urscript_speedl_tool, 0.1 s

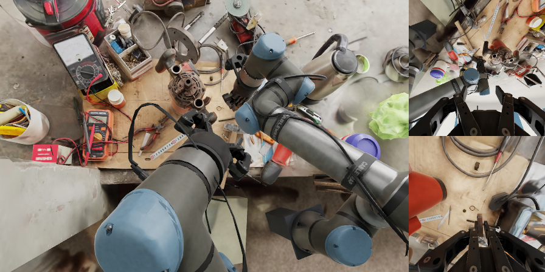R 229 829 278, -6 98 -18, 92 12 37, 18. L 105 454 99, 41 76 50, -77 0 64, 72. Camera 908, 14 97 18, 99 -14 0

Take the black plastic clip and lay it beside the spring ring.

speedl(in_tool([0.102, -0.046, 0.077, -0.25, 0.57, 0.58]), a=5) # right
rq_move(255) # right
speedl(in_tool([0.000, 0.000, 0.000, 0.00, 0.00, 0.00]), a=5) # left
rq_move(46) # left
